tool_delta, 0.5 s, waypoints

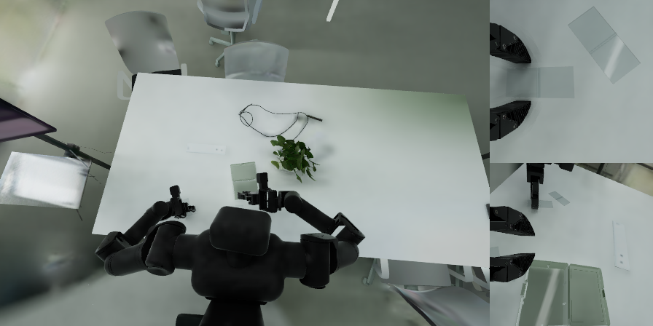R -14 1162 196, -58 77 26, 82 53 24, 27. L -344 1351 121, 0 100 0, 95 0 32, 59. Camera 1360, 0 95 31, 100 0 0

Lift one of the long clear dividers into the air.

R500500500500500500499 L500500498500500500479
